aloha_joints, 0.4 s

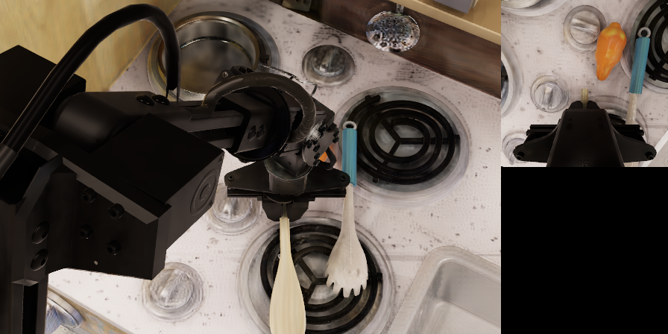R joints -2 21 25 10 35 -39, 328 0 31, 13 7 -99, 49 -87 0, 7. Camera 15 -145 632, 47 27 -84, 50 -87 0
[-0.033, 0.362, 0.436, 0.177, 0.612, -0.688, 0.13]

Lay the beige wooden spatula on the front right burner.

[-0.031, 0.346, 0.434, 0.171, 0.625, -0.681, 0.37]
